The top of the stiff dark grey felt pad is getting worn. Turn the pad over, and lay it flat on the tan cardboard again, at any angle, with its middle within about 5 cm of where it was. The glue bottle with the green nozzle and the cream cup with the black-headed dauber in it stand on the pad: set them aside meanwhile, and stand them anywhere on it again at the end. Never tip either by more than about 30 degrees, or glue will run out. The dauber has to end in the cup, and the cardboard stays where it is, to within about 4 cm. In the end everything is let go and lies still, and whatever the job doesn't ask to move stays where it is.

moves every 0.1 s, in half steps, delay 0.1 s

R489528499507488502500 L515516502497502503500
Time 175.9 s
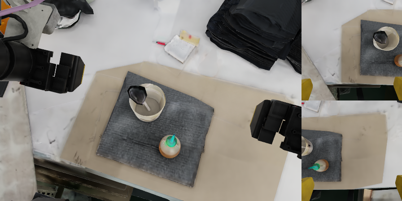C567 R559595282513586550596502472094 L453599311511588546596502472094

R480554497514478504500 L530534504493504504500
R470574496521468506500 L548554507490504507491
R464566504531460506500 L553562512490502507491
R469542515532462503500 L542552517492498507495
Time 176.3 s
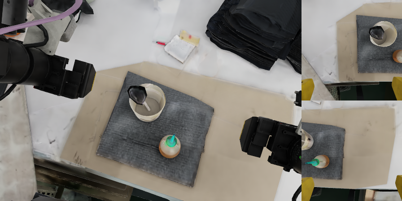C567 R557607279506586551597506478094 L459604310511591540594503467088

R468540520534460503500 L541552519492496509494
R466544520536456502500 L545556520492496509494
R467544514532460503500 L542552517494498508500
R464544513532458503500 L544556516492496509494
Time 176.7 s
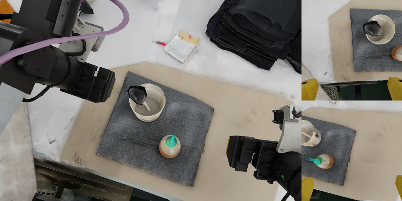C567 R553618278494579560599511495094 L468614311509594534593505463081

R463546515536456502500 L547558518492496509494
R464542513532460503500 L544552516493498506500
R461546509535460505500 L544558516492498509494
R462544511537458504500 L546558516492498509494
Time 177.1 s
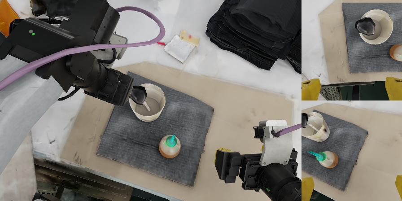C567 R549629277482573566598514512094 L476623312505596528592506461074

R463542509534460503500 L545554512492498509500
R461544509535458505500 L547560511490498509494
R461548509535458505500 L547562511490498509494
R464546506531462506500 L543556511492498509500
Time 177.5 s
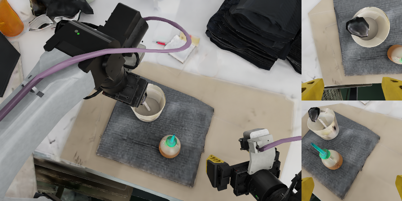C567 R544639277469564570595514529094 L484631314502597523591508458066

R461550503533460507500 L545558510490500509494
R464550504537458506500 L547558511490500509494
R465546502533462507500 L545552510492500509500
R463548500535462506500 L550550515492500509494
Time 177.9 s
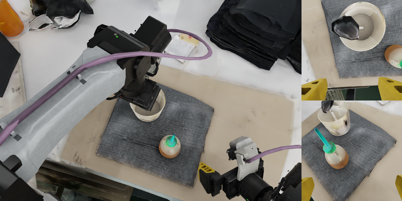C567 R540651276454556569587515546094 L491642314498599516589509456059

R461548501539462505500 L554548515494500508495
R465544500535466506500 L549542517496500507500
R462546497534466509500 L547548511494500508494
R465540500535466506500 L542544509492500509494
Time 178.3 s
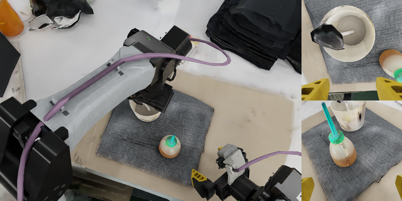C567 R536662275441548565578511562094 L500651315494599511588510453052

R465540500534468509500 L543540511492500509500
R476520503531478506500 L531532508493500506500
R478510511528484504500 L520524503495500506500
R478504511522488504500 L513518500495498506500
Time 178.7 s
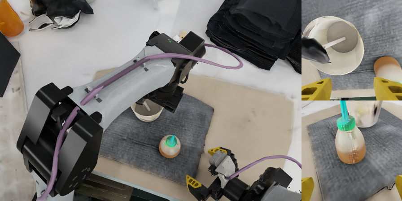C567 R532671274432540561568506573094 L506658317492599508586511451048

R476508509515492508500 L515514500495498506500
R477508507510494512500 L515514500495498506500
R478504504508496512500 L509514495495500506500
R477504500504498513500 L505514494495500506500
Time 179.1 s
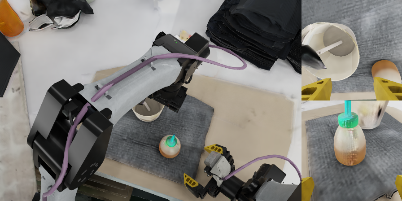C567 R531675275430538560564498577094 L509660318492599507586511451048

R479502500504498513500 L505514494493498506500
R476502497501498516500 L507514496493498506500
R476502497499498517500 L507512494493498506500
R477496494499498517500 L502508491493500506500
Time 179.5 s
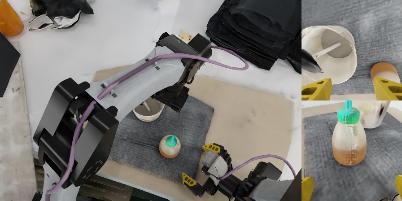C567 R530677276429537560563495578094 L510661319491599507586511450048

R481492493499500517500 L497506488495498506500
R481490491497500518500 L497504490495498506500
R481490491497500518500 L495506491495498506500
R480490489495500520500 L495506491495498506500
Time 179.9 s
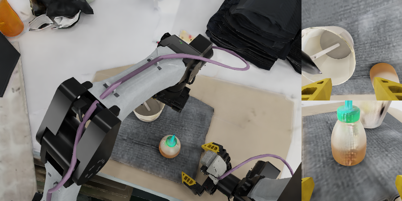C567 R530678277429537560562494578094 L511661319491599506586511450048

R480490489495500520500 L495504491495500506500
R482490489494500516500 L496504493
R487492491497500511500 L497500497
R492494494498500507500
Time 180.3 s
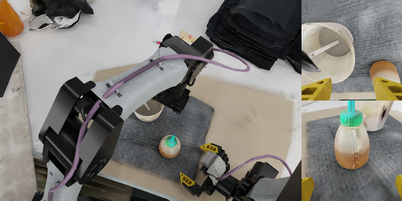C567 R528677276427533560563498578094 L510662317489599504586512450048

R497496497
hold
hold
hold
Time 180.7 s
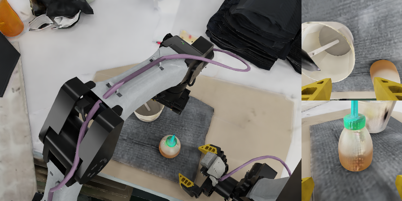C567 R527676276426532559563501578094 L510662317489599504586512450048

hold
hold
R483508520 L499522502
R463516536 L497544505
R447522555 L496566507
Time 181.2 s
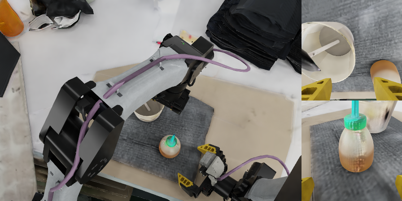C567 R525677276425532558562502579094 L510663317488599504586512450048

R455524574503506497500 L492580507
R484516575508512491500 L496562507
R496508578512516490500 L497550511
R495504574514516490500 L498544513505500494500
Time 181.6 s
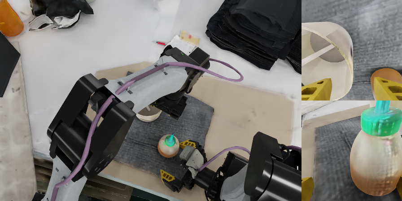C567 R514682280421532553558508581094 L510673317487599503586513450048

R492506565512514490500 L495542510
R493502556510512491500 L492542507
R505496546510512491495 L496528507501502498495
R513494538510512491495 L495518506501502498495
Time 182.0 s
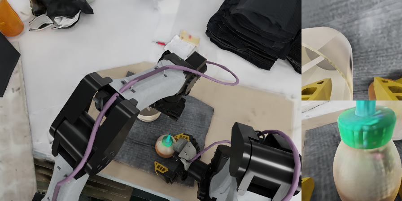C567 R510684286423532555559507580094 L510678318488599504586512451047

R516496527508510493491 L495512504499502498491
R514498521508508493491 L494510502500502500491
R512500519508508493491 L492510500498502501491
R511500518508508491491 L492510500498502501491
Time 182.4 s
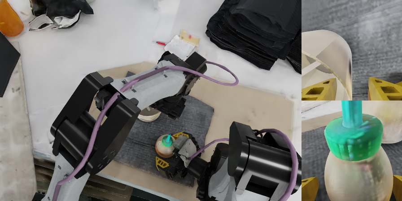C567 R510683288424532556561506579082 L510678318489599505586512451035

R511500516507506494491 L492510500498502501491
R508498512505504494491 L496506499498502501491
R504498507503502497491 L499504498500500500491
R503498503502502499491 L501500498500500500491
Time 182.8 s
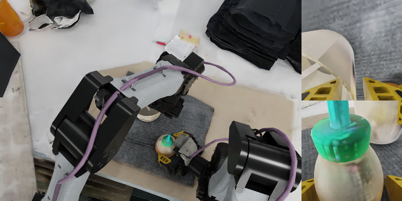C567 R511683289426532559563502578069 L509680319488599504586512450022

R501498502502500499491 L501500498500500500491
R500500500500500500491 L502498499499500498492
R499500498500500500491 L502498499499500498494
R499500498500500500495 L502498499500500500495
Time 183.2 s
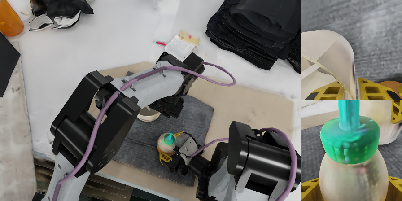C567 R512683290427532560564501577062 L509680319488599504586512450009

R499500498500500500495 L502498499500500500495
R499500498500498500495 L502498499500500500495
R499500498500498500506 L502498499500500500495
L500498500500500500495
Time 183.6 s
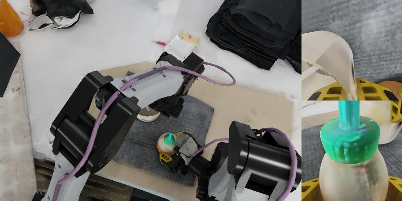C567 R512683290427532560564501577062 L509680319488599504586512450006

R498470499 L500470500500500500506
R498440499 L500444500
R515418510500504500500 L475430507
R531410520504510499500 L451422518
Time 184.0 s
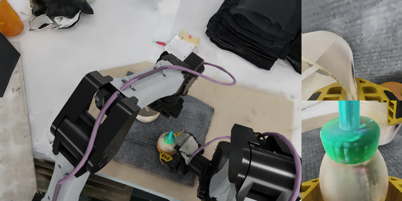C567 R512679290427533560564502577062 L508679318487599503586513450006

R532436518499510502500 L445428520
R548472521495516504500 L431446522
R561494530493520504500 L428468517
R575498545497524503500 L421482515
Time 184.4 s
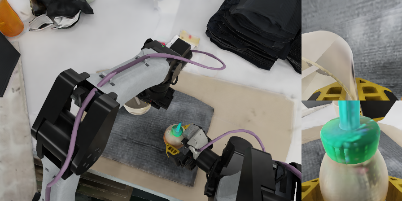C567 R518669293431532565569500572062 L500672322488599503587512452006

R559496537499518502500 L445480518503504497500
R559500537499520502500 L447474526509504495500
R563500538499522502500 L446472530511506495500
R578498546501526502500 L434474532511506495500
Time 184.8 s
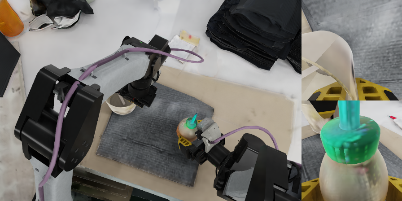C567 R527670299439533572577502564062 L488673323487599500587512452006

R564492542504520501500 L448476530509504495500
R563490544506520498500 L446478530509504495500
R567490545504522501500 L444478529510506497500
R582492553506526498500 L434478530510506497500
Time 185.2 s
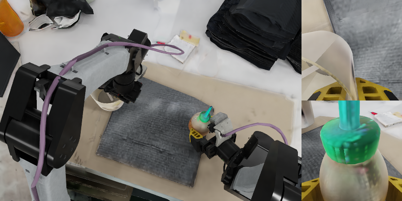C567 R537672304448534578584503555062 L478673326487599500587511452006

R569488544506522498500 L447476526510504497500
R569486544508522498500 L446476530512506497500
R572486546506524498500 L442478529512506497500
R587488554506528498500 L432478532510506497500
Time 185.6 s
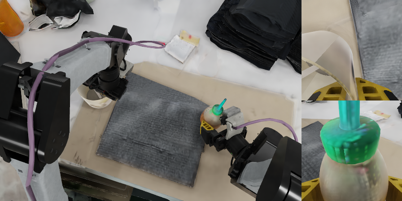C567 R547673310457535583589504545062 L468674329488599499587511452006

R571486544508522498500 L446476528510504497500
R571486544508524498500 L446476530510506497500
R574486545508524498500 L445478533512508497500
R589486555507528496500 L433478536512506497500
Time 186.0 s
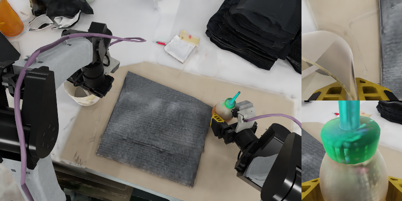C567 R557674316467535588594504534062 L457674331488599499587510452006

R575482545509524495500 L445478533512504499500
R577484544507524496500 L445482535510506499500
R577488544505526496500 L445484539510506499500
R588490552507528496500 L436484544510506499500
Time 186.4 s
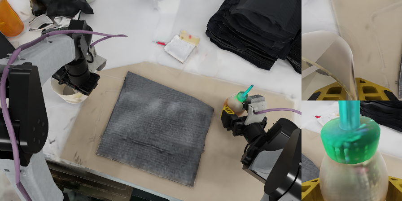C567 R567674322478535591597503523062 L447674333489599500587510452006

R572486540505524496500 L447488538508504500500
R551504527506518498500 L465508529506504500500
R537518519506512498500 L482520524506506498500
R530526518506510498500 L488526524506506498500
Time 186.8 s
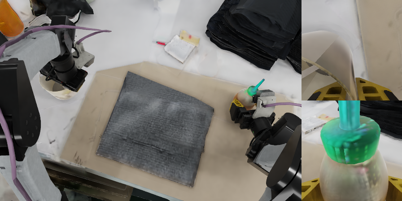C567 R575677327487536593599503513062 L439674336489599500587510452006

R530518516507508496500 L488526522508504500500
R528494519512506492500 L489518518508502500500
R528480523516504491500 L492516515506502500500
R524486518514504492500 L495516512
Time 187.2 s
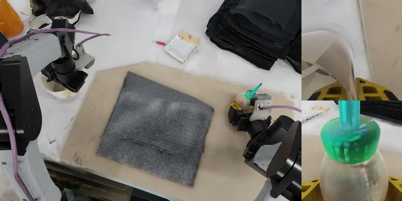C567 R577684327488538592599505510062 L437678338489599502586511450006

R521492515512504492500 L497518511
R518496511509504495500 L498518509
R517502510507504496500 L498516507
R515506508506504498500 L498516507
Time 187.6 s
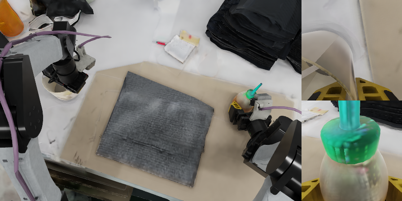C567 R578684328489535593599502510062 L437681338489599502586511450006

R514504506 L498510507
R514504504 L498506509
R511504503 L498502509
R511504503 L498500509
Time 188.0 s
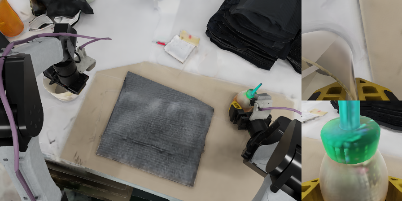C567 R578684329490533594599501511062 L437682338489599502586511450006

R511504503 L498502507
R511504503 L498502507
R511504501 L498502507
R508504500
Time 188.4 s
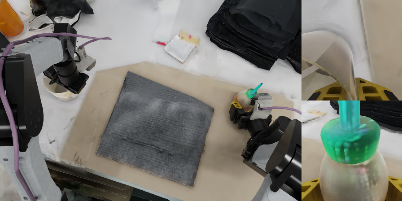C567 R578685329490532594599501510062 L437682339488599503586512450006

R506504498
R505504496
R503504497
R503504497
R501502498
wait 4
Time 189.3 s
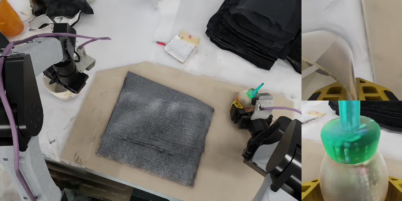C567 R579684329491532594600501510062 L437683339488599504586512450006

hold
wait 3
R499502498498500501533 L499498498500500500534
R499502498498500501533 L499498498500500500534
R498498501500498500519 L501498498500500500520
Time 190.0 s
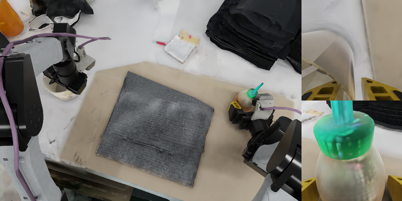C567 R580685329492533594600502508085 L437683339488599504586512450029

R491492505
R492490507505496496500
R492490507505496496500
R498478478505496496500 L503482497
R500464450503496497500 L505462496
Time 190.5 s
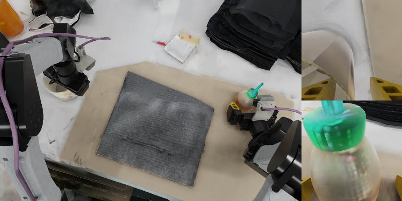C567 R580686328493534594600503507094 L437683339488599504586512450039

R499460452503496497500 L504460499
R501436452507494490500 L506438500
R492430450506490484500 L508420506
R478432438503486480500 L510406507506500500500
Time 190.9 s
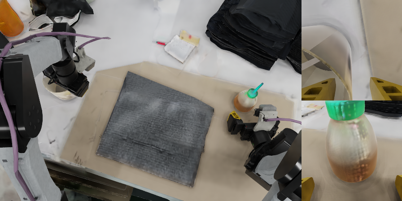C567 R579685318493537593600505506094 L437680337489599502586511450039

R486444460503488482500 L509422508
R470456467499484475500 L526428505504498499500
R447468468494480471500 L542432502503498497500
R439474463492480471500 L547434503
